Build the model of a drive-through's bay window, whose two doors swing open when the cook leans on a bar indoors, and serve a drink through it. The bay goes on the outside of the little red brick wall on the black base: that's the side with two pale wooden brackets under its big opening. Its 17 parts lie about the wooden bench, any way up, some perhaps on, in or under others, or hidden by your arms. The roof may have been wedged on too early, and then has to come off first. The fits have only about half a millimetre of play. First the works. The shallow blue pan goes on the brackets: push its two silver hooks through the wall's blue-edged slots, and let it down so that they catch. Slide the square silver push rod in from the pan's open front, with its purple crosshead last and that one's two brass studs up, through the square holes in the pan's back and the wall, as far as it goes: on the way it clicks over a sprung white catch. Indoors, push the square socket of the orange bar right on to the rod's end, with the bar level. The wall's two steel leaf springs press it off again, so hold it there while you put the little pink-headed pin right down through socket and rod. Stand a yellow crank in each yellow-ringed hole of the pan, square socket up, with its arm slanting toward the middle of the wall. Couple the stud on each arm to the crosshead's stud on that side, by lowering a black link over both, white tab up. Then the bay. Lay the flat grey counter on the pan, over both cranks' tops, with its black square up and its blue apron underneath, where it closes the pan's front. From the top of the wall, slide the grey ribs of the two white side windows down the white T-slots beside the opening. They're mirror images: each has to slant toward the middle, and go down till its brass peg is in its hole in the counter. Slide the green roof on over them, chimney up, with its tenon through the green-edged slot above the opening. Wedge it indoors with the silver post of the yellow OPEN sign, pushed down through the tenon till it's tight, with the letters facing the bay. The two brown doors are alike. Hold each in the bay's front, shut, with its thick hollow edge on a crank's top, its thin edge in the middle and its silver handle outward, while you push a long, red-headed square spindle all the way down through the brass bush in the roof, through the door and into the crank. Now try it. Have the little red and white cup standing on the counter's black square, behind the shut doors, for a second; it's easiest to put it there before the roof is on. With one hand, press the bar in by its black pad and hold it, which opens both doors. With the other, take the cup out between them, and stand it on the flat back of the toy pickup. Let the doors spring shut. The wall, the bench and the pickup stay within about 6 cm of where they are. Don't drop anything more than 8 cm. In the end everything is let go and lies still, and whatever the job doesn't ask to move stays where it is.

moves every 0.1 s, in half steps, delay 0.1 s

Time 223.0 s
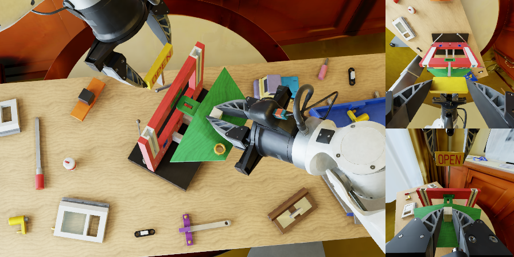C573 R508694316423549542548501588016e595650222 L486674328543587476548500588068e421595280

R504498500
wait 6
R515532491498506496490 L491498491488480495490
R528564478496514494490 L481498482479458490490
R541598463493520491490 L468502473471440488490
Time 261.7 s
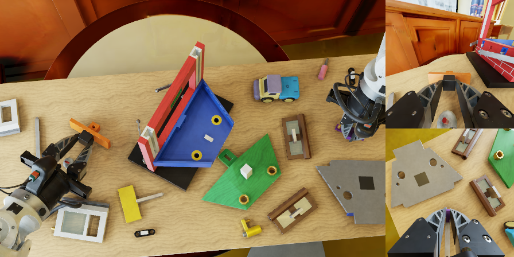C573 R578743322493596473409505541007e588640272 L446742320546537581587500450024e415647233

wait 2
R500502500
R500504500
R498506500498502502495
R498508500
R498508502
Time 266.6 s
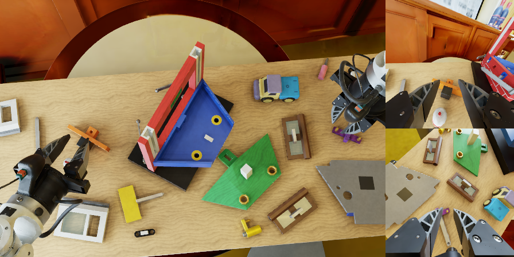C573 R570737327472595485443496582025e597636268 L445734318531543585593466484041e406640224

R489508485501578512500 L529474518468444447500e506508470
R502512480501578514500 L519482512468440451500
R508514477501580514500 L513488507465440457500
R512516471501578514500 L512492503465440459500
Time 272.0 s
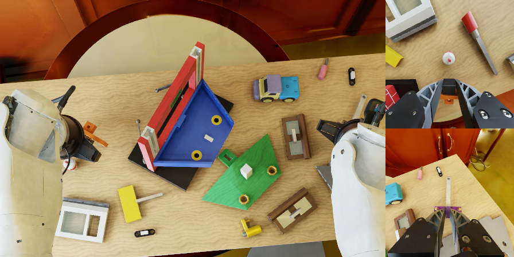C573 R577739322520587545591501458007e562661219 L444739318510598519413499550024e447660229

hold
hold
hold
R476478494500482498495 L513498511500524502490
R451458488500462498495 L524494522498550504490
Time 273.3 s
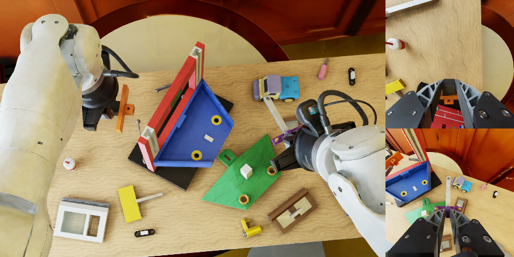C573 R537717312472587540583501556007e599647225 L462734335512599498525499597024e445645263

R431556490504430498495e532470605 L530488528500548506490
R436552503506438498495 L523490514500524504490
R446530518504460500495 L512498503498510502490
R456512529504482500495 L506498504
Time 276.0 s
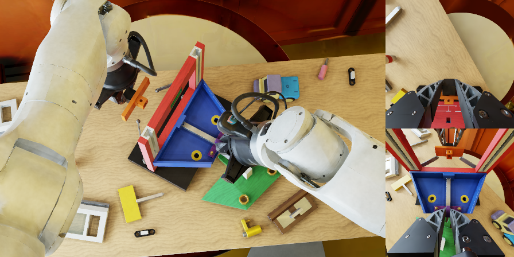C573 R512731314456587524549500587007e595648249 L467733339508600495548501588024e452637273

R487498507e495498516
R489498507
R490498505
R490498505
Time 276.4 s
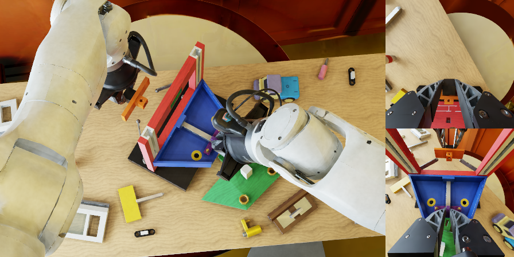C573 R511731315456587524549500587007e594648251 L467733339508600495548501588024e452637273

R488498505
R487498507
R487498507
R487498507
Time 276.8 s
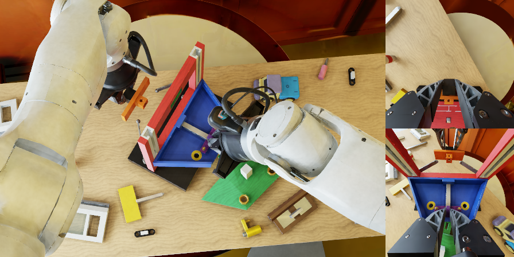C573 R509731316456587524549500587007e592649252 L467733339508600495548501588024e452637273

R488498505
R488498505
R488498505
R487498507
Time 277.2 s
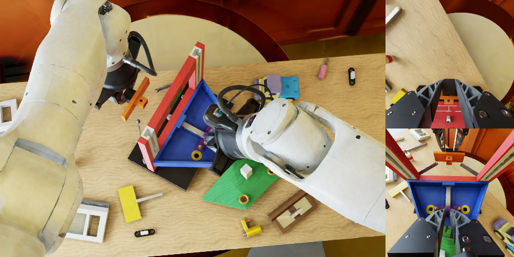C573 R507731317456587524549500587007e591649253 L467733339508600495548501588024e452637273

R487498507e495498516
R490498505e495496516
R490498505
R490498505
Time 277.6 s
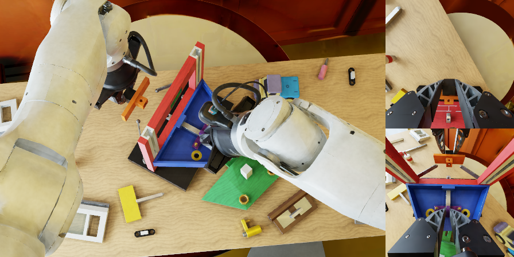C573 R505731318456587524549500587007e589649255 L467733339508600495548501588024e452637273

R487498507
R487498507
R488498505
R488498505
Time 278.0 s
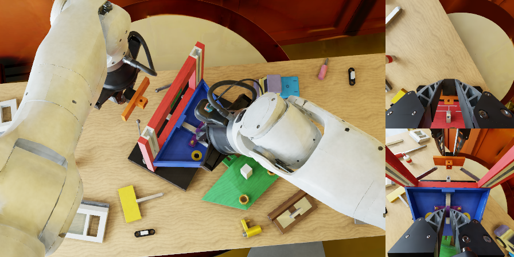C573 R503731319456587524549500587007e588650256 L467733339508600495548501588024e452637273

R488498505
R488498505
R488498505
R488498505e493496515
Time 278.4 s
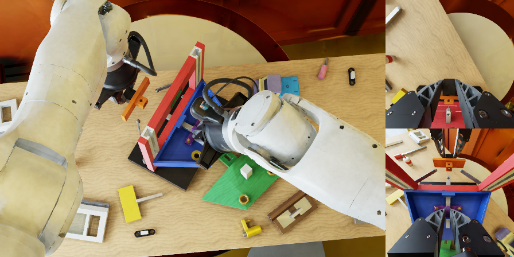C573 R502731320456587524549500587007e587650257 L467733339508600495548501588024e452637273

R487498507e495496518
R489498507
R490498505
R488498505
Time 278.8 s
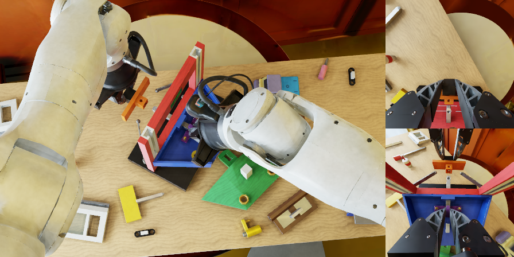C573 R500731321456587524549500587007e585650259 L467733339508600495548501588024e452637273

R488498505
R488498505
R488498505
R487498507
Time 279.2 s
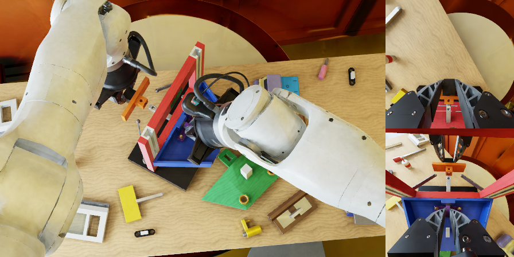C573 R498731322456587524549500587007e584650260 L467733339508600495548501588024e452637273

R490498505
R490498505
R500500500
R500500500500500500495
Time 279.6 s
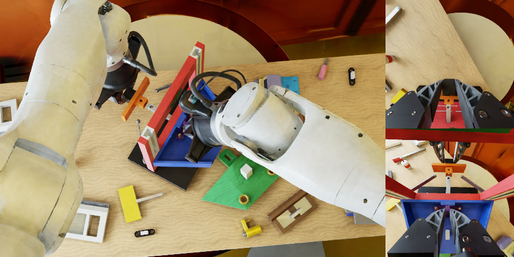C573 R498731322457587524549500587007e583650260 L467733339508600495548501588024e452637273

R500498500
hold
hold
hold
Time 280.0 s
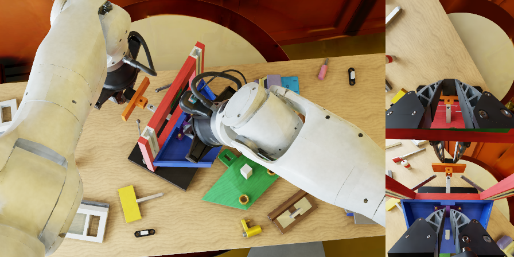C573 R498731322457587524549500587007e583650260 L467733339508600495548501588024e452637273

R500500500500500500514
R500500500500500500514
R500500500500500500510
hold
hold
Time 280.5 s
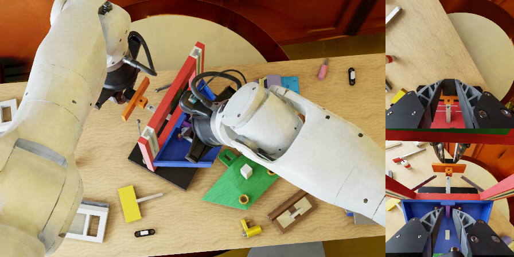C573 R498731322457587524549500587019e584650260 L467733339508600495548501588024e452637273

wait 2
R504492498
R508482495
R521472494500498498500
R531466492502496496500
R560470503505476484500
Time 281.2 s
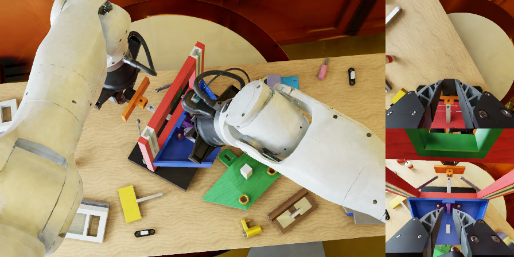C573 R501725321457587524547499588019e588646262 L467733339508600495548501588024e452637273

R585480511508456473500
R613486543517444463511
R620490560521436460511
R619502572522434456506
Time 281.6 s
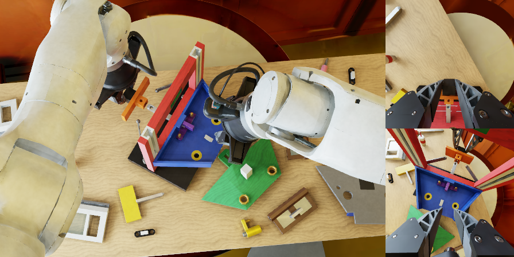C573 R519725322471594515505486599030e595635270 L467733339508600495548501588024e452637273

R610510577520434455500
R600514576519434457500
R597516572519434457500
R593522568517434457500
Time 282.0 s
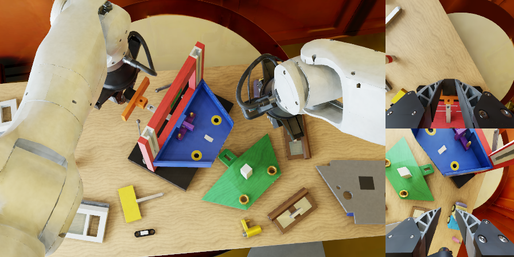C573 R539729333491598517457480588030e596625279 L467733339508600495548501588024e452637273

R591524567515434459500
R587528567515438461500
R583530567515444465500
R564528551510456471500
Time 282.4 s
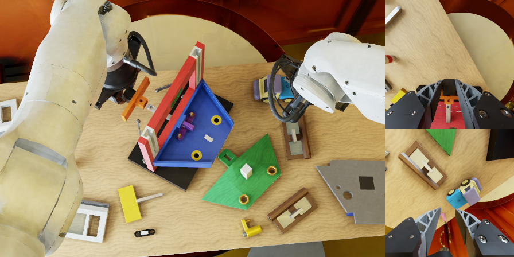C573 R560736348510595530414493551030e592622284 L467733339508600495548501588024e452637273

R551522540508466477500
R520510522505482488500
R506502506
hold
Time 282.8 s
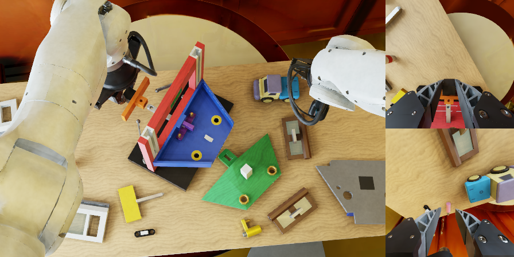C573 R566739353515592536407500538030e590623285 L467733339508600495548501588024e452637273

hold
hold
R504508504498500502500
R507514509
R505518508
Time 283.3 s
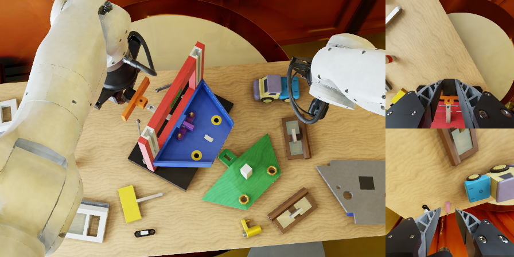C573 R567740354514592535407500538030e588624285 L467733339508600495548501588024e452637273

R500522504
R500522504
R500522504
R500522504
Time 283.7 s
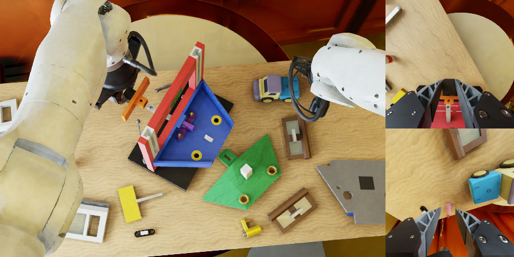C573 R568743356514592535407500538030e585626286 L467733339508600495548501588024e452637273

R498524502
R500522502
R500518502
R498510500
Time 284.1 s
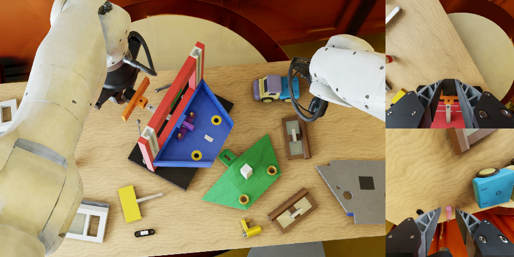C573 R568747357514592535407500538030e582629286 L467733339508600495548501588024e452637273

R496506498
R498504498498500500471
R498502498498500500470
R498502498500500500485
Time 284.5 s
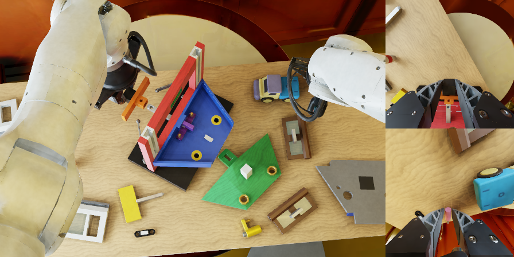C573 R568748357514593535407500537011e581629286 L467733339508600495548501588024e452637273

R500502498500500502490
R500502498500500502490
R500502496498500500490
R500494496
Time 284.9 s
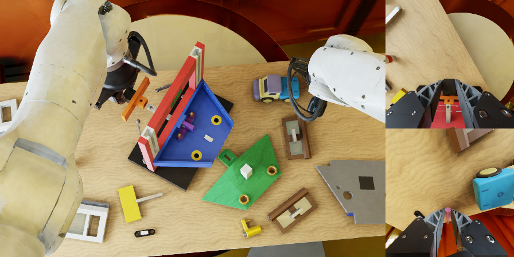C573 R568748357514593535407500537011e581629286 L467733339508600495548501588024e452637273

R500486498
R502474500
R504468502
R506468504
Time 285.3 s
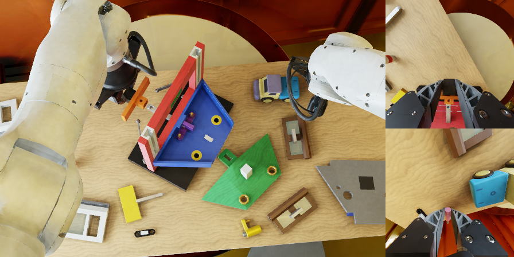C573 R567744356514593534407501537011e584627286 L467733339508600495548501588024e452637273

R506472504
R504484502
R502494502
hold
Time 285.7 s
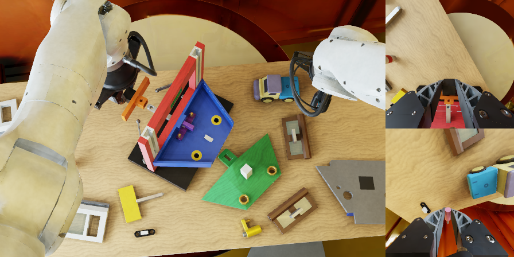C573 R568741357514593534407500537011e587624286 L467733339508600495548501588024e452637273

hold
R483478483497514516490
R467458465491526531490
R460438453489536543490
R456428444486542551490
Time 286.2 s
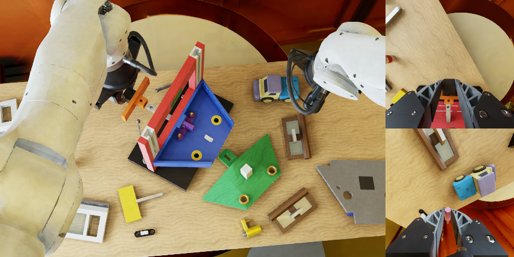C573 R559734350500596528416485552011e594621283 L467733339508600495548501588024e452637273

R448430442484544555490
R446440442482544555490
R436456445482544555490
R428468448482544555490
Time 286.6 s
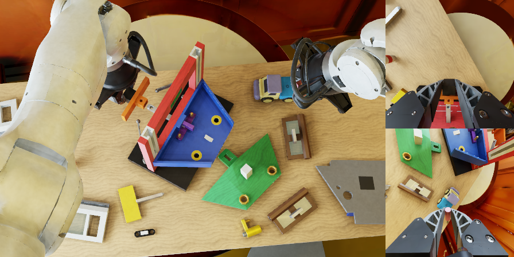C573 R545720340467592521449464578011e606617274 L467733339508600495548501588024e452637273

R422474448480542555490
R420476446478542554490
R420478448477542556490
R420480446479542557490e512534455
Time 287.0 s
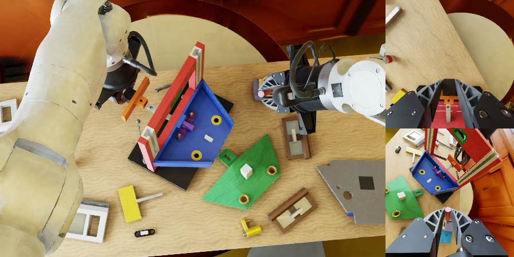C573 R526712331438574525493464593011e610620267 L467733339508600495548501588024e452637273

R418494449478542554490e497548460
R412512445473540556490
R407530457474538554490
R406540469476538552490
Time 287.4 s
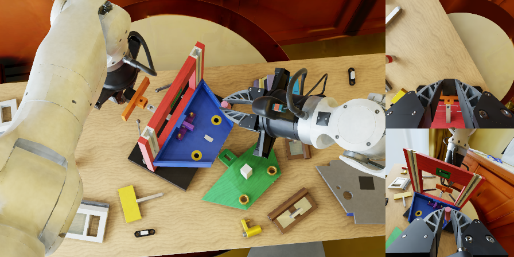C573 R509711325422550537534484593011e607629261 L467733339508600495548501588024e452637273

R417534481481526537490
R431526490486514523490
R453508508495508512490
R465504509e474524498
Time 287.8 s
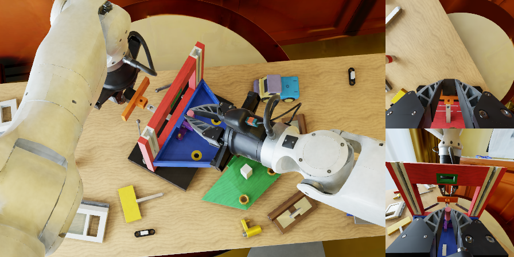C573 R497716324419539544547499588011e599640260 L467733339508600495548501588024e452637273

R483502507e486514495
R494502500
R500504496
hold
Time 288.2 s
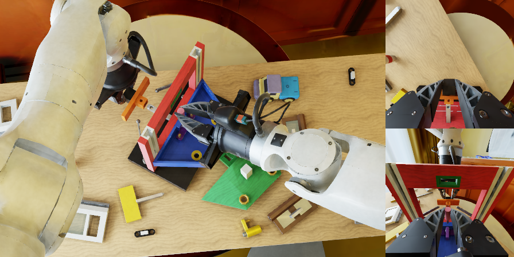C573 R494716325419538544548500588011e596642259 L467733339508600495548501588024e452637273

hold
L502500498500500498490
L502500496
L505502492
L507502492500500496490
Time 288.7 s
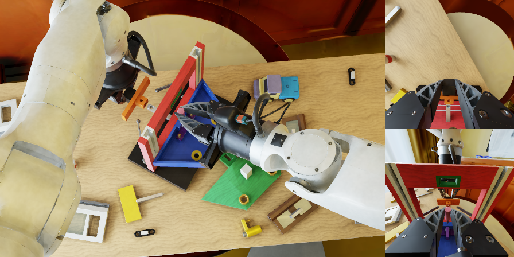C573 R494716325419538544548500588011e596642259 L468733339509599495548500588024e451638272

L509502493
L507502492
L511502493
L511502493
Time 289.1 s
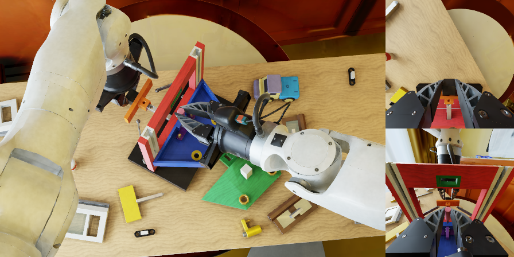C573 R494716325419538544548500588011e596642259 L469733338511599495548499588024e450639270

L513502491
L513502491
L515502491
L515502489
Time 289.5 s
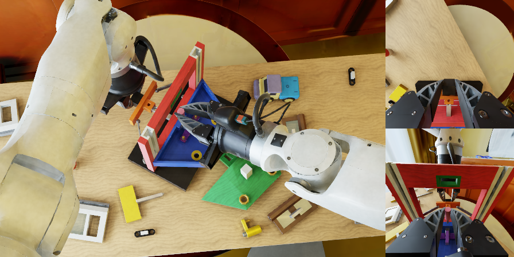C573 R494716325419538544548500588011e596642259 L472733337511599495548499588024e450641269

L517500489
L521502488
L525502488
L527502488
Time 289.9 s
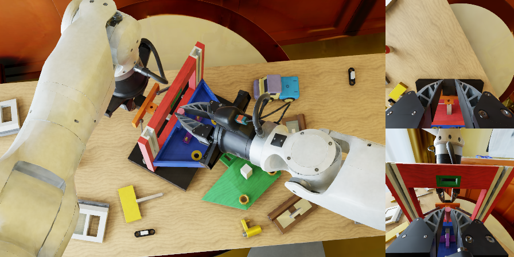C573 R494716325419538544548500588011e596642259 L473733335510599496547499588024e450642267

L529500488
L527500488
L527500488
L525500490
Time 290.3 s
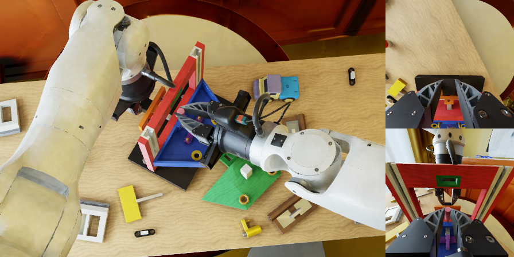C573 R494716325419538544548500588011e596642259 L476733334510599496547499588024e451643266

L525500490e498498502
L525500490496502496490e498496504
L510500497
L510498497
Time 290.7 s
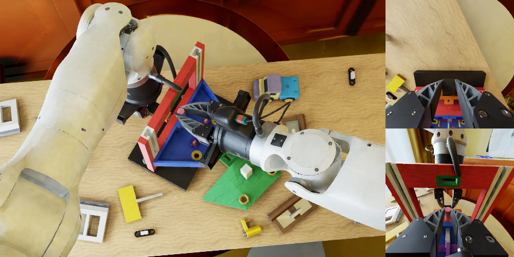C573 R494716325419538544548500588011e596642259 L479733332511599494548500588024e450644266

L514498495
L519498493
L521498492
L519498493
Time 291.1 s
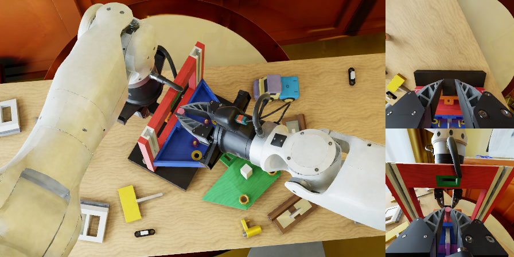C573 R494716325419538544548500588011e596642259 L479733332510599494547500588024e451644266

L514498495
L514498495
L514498495
L514498495
L514498495
L512498495
L512498495
R496500502 L514498495498502496490
R492502505 L514500495
R485500509 L514500495
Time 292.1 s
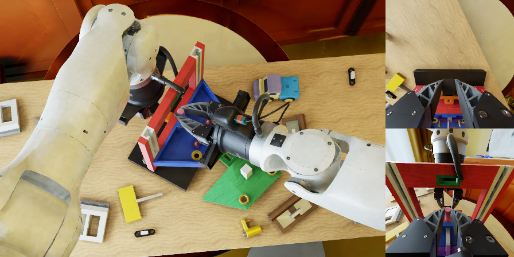C573 R493716325419538544548500588011e596643260 L480733332511599494548500588024e451644266

R483498511 L514500495
R481496511 L514500497
R481498511 L514500497
R487498509 L514498497
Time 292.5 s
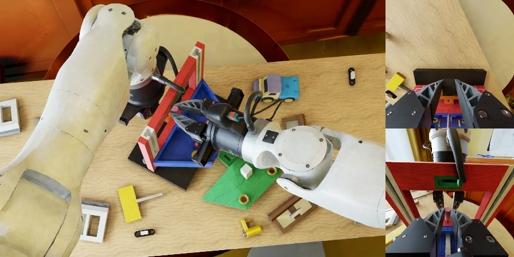C573 R490717326419538544548500588011e593644261 L480733332511599494548500588024e451644266

R489498507 L514498497
R489498507 L514498497
R489498507 L514498497498500496490
R494498506 L514498497e494494506
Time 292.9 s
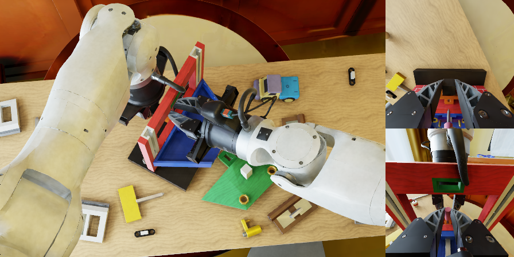C573 R488717328419538544548500588011e592645261 L480733332511599494548500588024e451643266

R496500506 L514500497e494494506
R496504504 L514498497
R494504504 L514498497
R494504502 L514498497
